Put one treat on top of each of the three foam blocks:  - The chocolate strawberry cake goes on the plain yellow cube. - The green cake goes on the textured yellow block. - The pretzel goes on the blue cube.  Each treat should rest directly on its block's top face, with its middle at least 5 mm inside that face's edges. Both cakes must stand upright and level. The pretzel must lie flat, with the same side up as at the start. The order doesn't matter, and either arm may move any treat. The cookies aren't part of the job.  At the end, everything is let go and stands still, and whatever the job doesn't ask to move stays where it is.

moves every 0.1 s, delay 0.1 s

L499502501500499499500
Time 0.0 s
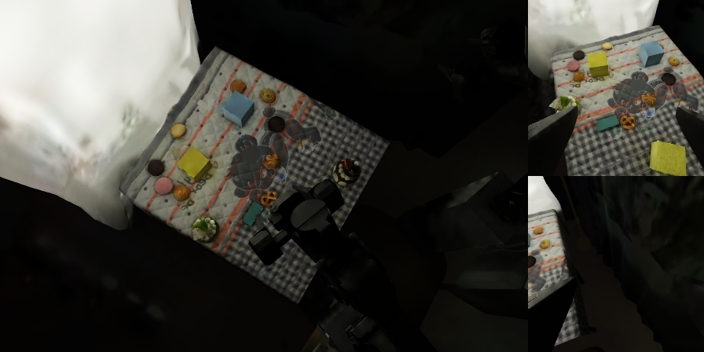C576 R602687369450564559577501564086 L509692288453567557577500563087

L497510504499496496500
L496518509498493492500
L494527511497489489500
L493534514497485487500
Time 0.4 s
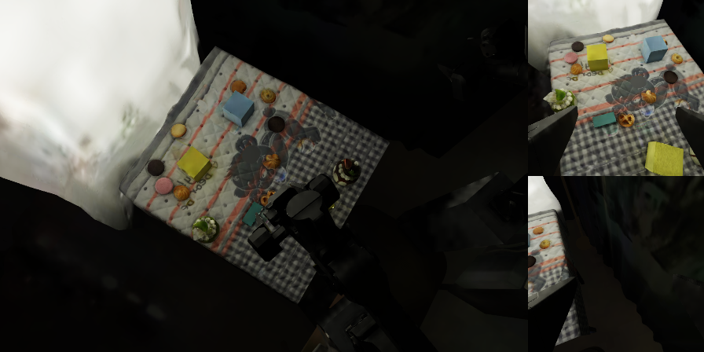C576 R602687369450564559577501564086 L508698291455573551571495570087

L493541515496482486500
L494544516495480487500
L496548515494479488500
L499550514494478489500
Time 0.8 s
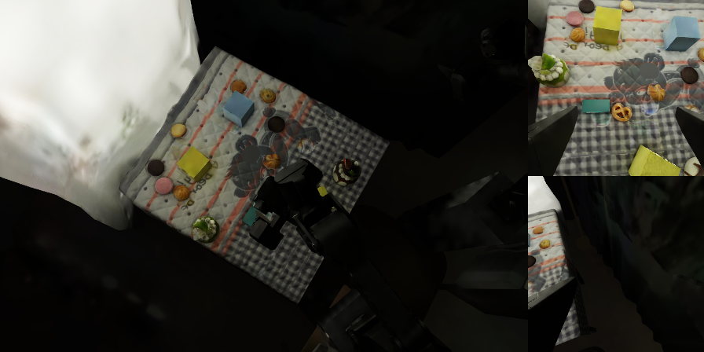C576 R602687369450564559577501564086 L506716296458584533548490587087

L501550511494478491500
L502548509494479494500
L502544507494480496500
L503539505494483498500
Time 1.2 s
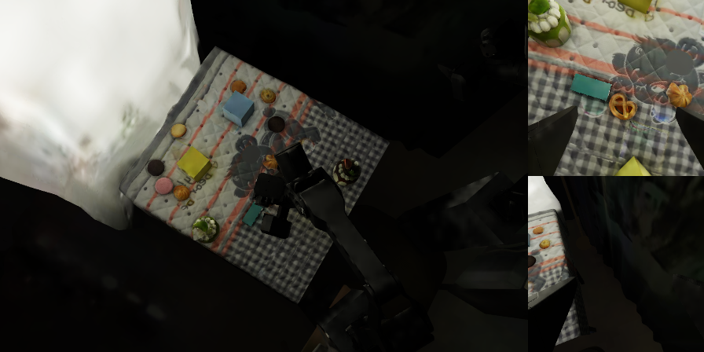C576 R602687369450564559577501564086 L507736300459590512520496598087

L503531503496486499500
L503523501497490500500
L501513501498493500500
L500505500
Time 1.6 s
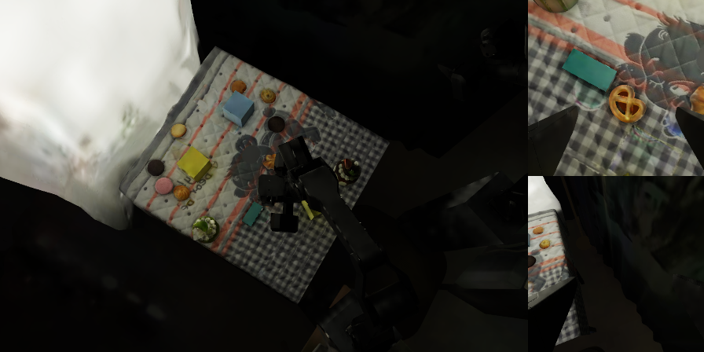C576 R602687369450564559577501564086 L508746300458591501504501600087

hold
hold
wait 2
L498505501500500501480
L497512501500501501480
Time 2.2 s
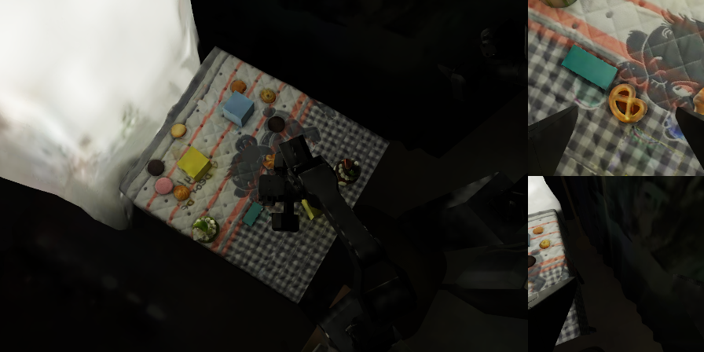C576 R602687369450564559577501564086 L508747300458591500504501600074

L496513501500500501493
L496513501500500500505
L497513501500500500494
L496512501
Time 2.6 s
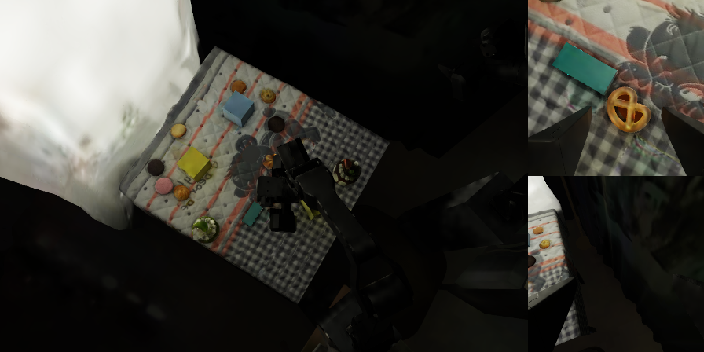C576 R602687369450564559577501564086 L507752300457590501504501600062

L497509500
L498506500
L499503500
L500502500
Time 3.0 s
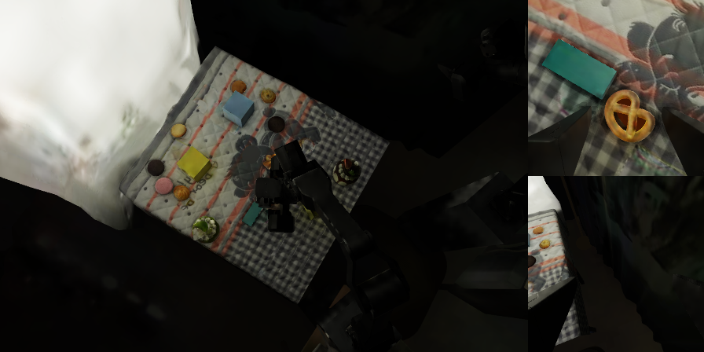C576 R602687369450564559577501564086 L506755300457590501504501600062

L500501500500500500460
L500500500500500500460
L500500500500500500460
L500500500500500500462
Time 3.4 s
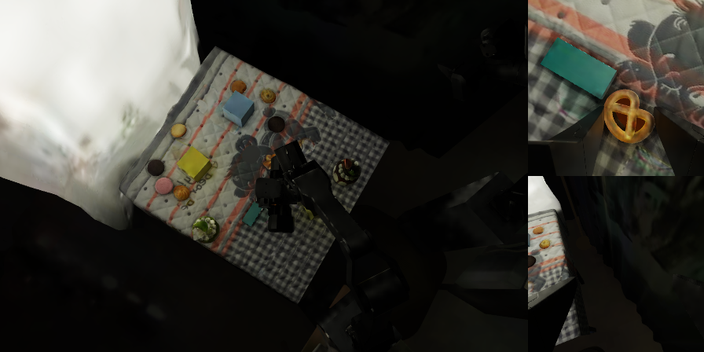C576 R602687369450564559577501564086 L506755300457590501504501600039

L500499501500500500463
L500500500500500500462
L500489500
L500477499
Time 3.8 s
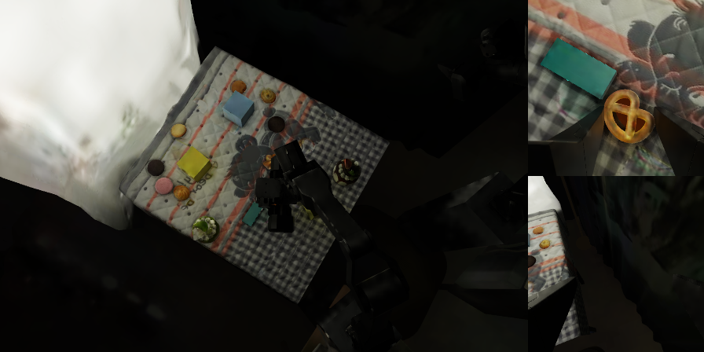C576 R602687369450564559577501564086 L506754300457590500504502600039

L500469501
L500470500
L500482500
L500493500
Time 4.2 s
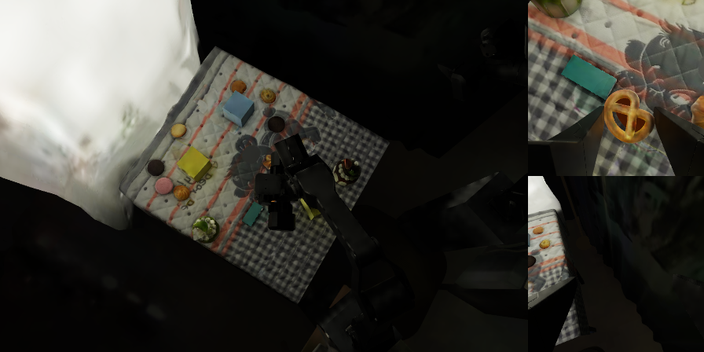C576 R602687369450564559577501564086 L506744301457590501504501600020

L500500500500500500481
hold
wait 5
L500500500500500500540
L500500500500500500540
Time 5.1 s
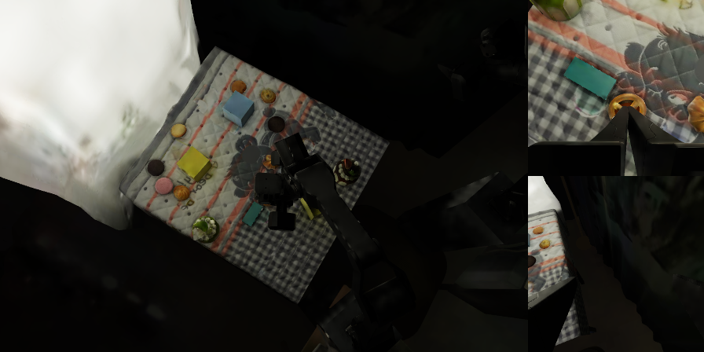C576 R602687369450564559577501564086 L506744301457590501504501600009

L499500500500500500540
L500501500500500500536
L500499500500500500518
L501500500500500500507
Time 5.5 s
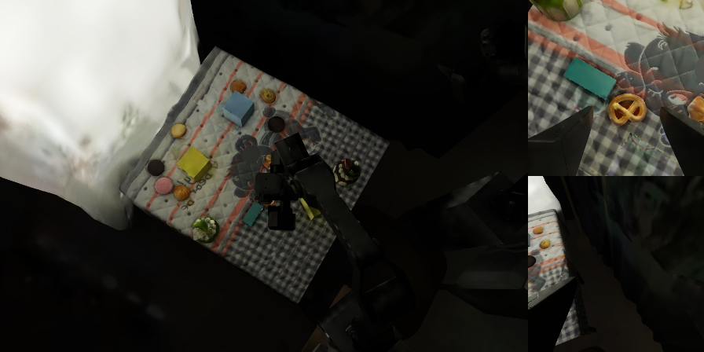C576 R602687369450564559577501564086 L506744301457590501504501600069

hold
hold
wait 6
L500502500
L500504500500498499500
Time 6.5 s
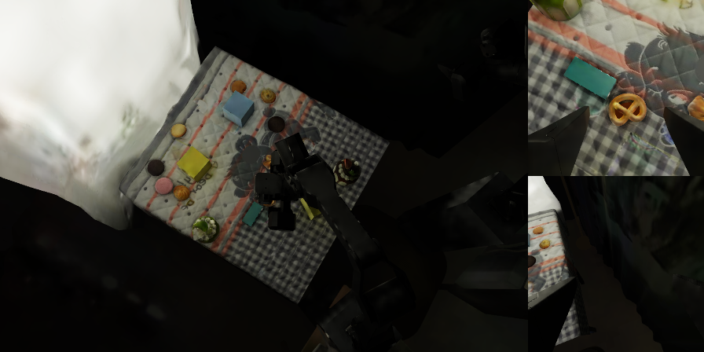C576 R602687369450564559577501564086 L506744300457590500504501600066

L500504501
L499504502500497499500
L500503501
L500503501
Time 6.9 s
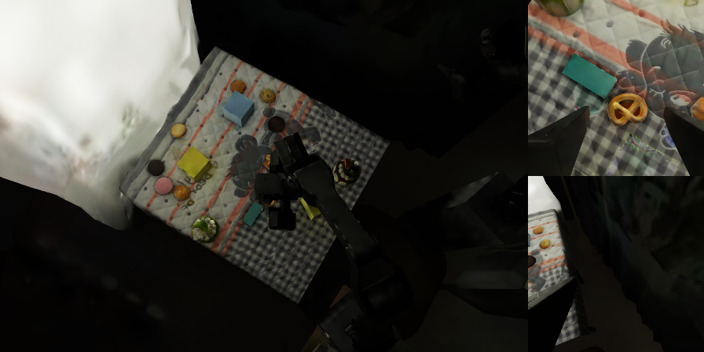C576 R602687369450564559577501564086 L506745301458591499501502600066

L500503501500498500500
L500504501500497500500
L500505501500497499500
L499503501
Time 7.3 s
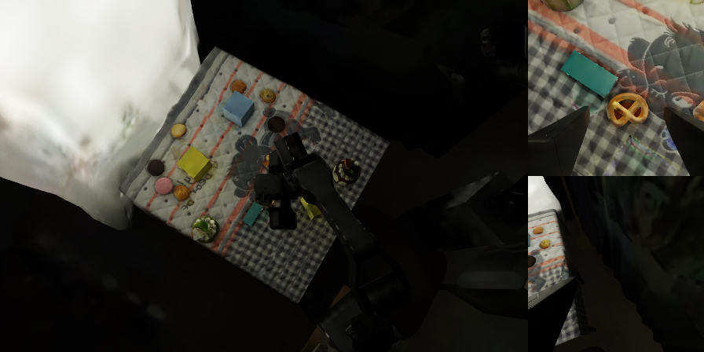C576 R602687369450564559577501564086 L506747301458591497498502600066

L499503501500498500500
L500503501501497500500
L500504501501497499500
L500504501500498499500
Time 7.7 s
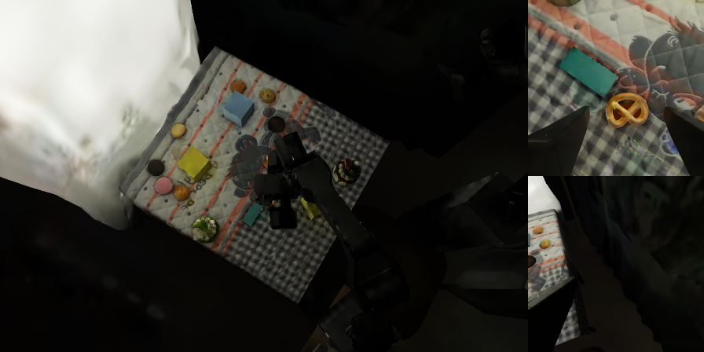C576 R602687369450564559577501564086 L506748301459591496495502600066

L499505501500497499500
L500505500500497499500
L500505501500497500500
L500504501500497500500
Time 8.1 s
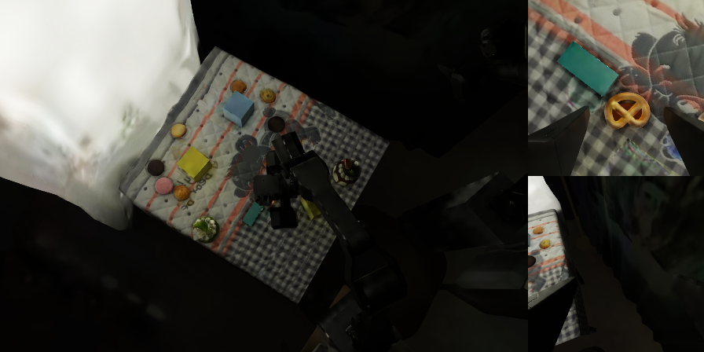C576 R602687369450564559577501564086 L506750301460591495491502600066

L500504501
L500503501
L500505500
L500506500500499499500
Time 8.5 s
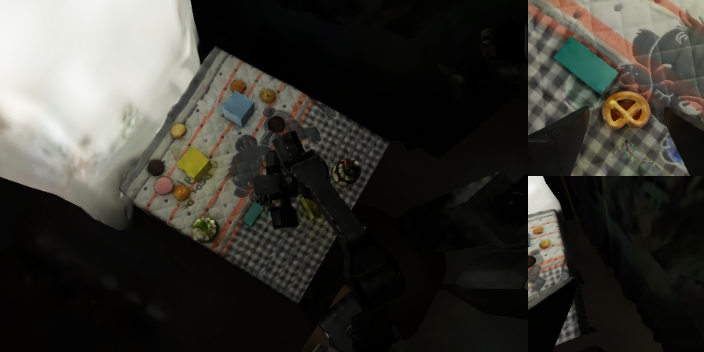C576 R602687369450564559577501564086 L506752301460591494489502599066

L500504500
L499502500
L500503501
L500505500
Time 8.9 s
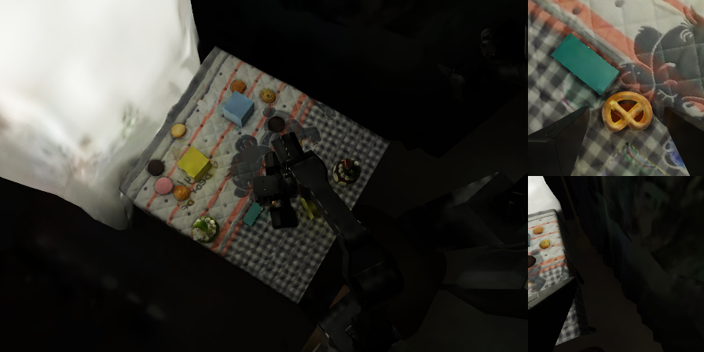C576 R602687369450564559577501564086 L506753301460592494489502599066

L500505500
L500503500
L500502500
L501502500
